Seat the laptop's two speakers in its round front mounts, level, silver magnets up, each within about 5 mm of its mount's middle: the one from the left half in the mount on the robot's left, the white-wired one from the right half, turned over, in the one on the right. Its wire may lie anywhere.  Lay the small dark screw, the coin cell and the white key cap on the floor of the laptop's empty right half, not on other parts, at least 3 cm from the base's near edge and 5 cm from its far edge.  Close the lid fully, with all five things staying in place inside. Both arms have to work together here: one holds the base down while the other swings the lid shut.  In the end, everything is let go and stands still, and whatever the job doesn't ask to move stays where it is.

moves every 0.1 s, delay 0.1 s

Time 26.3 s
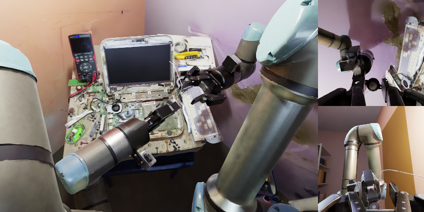C562 R529631328425469442439499579050 L523640323573523564471596499030

R509500487525500497500
R512502486531499496500
R516504487537498494500
R520505490542497492500
R524506494547496490500
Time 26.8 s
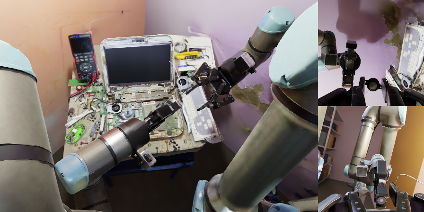C562 R535632323425503434437469571050 L523640323573523564471596499030

R528506501549495488500
R532503508550494485500
R537498515550493482500
R540490519550493480500
R542481522548494478500
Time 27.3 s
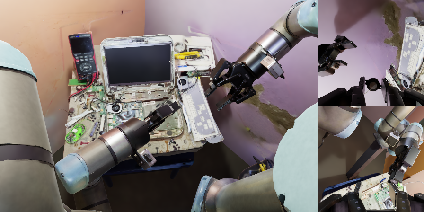C562 R549633325439565455421445528050 L523640323573523564471596499030

R542472523545494476500
R541464522542495475500
R539459518538496476500
R535456513533497477500
R529457509528498479500
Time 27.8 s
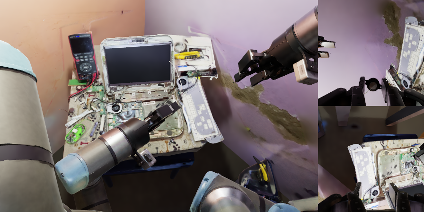C562 R569616336476596514403478489050 L523640323573523564471596499030

R522462505523499482500
R516470502517500487500
R510481500510500492500
R505492500504500497500
hold
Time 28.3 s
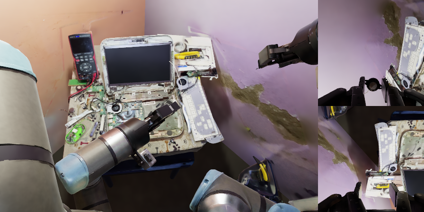C562 R576604337495592538401500485050 L523640323573523564471596499030

hold
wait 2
L501506500495497503490
L501513500489494506490
L501512499489495506490
L500512500489495506490
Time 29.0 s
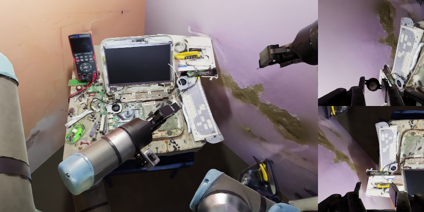C562 R576604337494592538401500485050 L523643323569531565467594491030

L501514500488494507490
L501511500490494505490
L501512499490494505490
L501514500488494506490
L501511500489494506490
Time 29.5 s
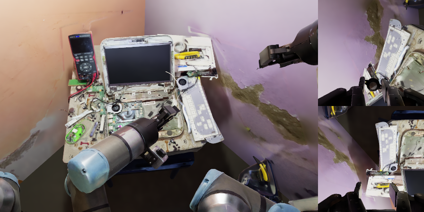C562 R576604337494592538401500485050 L523649323560548564460587472030

L501511500489494506490
L501514499488494507490
L502511499490495505490
L501512500490494506490
L500514500488493507490
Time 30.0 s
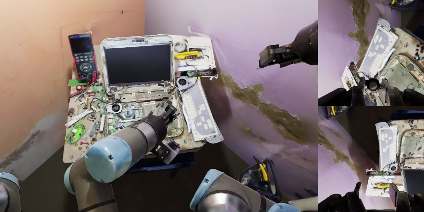C562 R576604337494593538401500485050 L524655322549565559455576454030

L501511500489494506490
L500512500489495505490
L501514500488494506490
L501512500489494506490
L501511499490494506490
